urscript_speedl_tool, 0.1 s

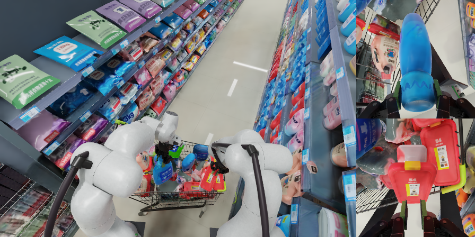R 280 1205 480, -27 95 -15, 91 21 -35, 24. L -87 1018 468, -19 90 -40, 61 -21 -76, 54. Camera 2151, 1 78 63, 100 -2 0

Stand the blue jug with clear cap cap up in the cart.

speedl(in_tool([0.000, 0.000, 0.000, 0.00, 0.00, 0.00]), a=5) # right
rq_move(186) # right
speedl(in_tool([-0.049, 0.011, 0.076, 0.50, 0.04, 0.43]), a=5) # left
rq_move(214) # left
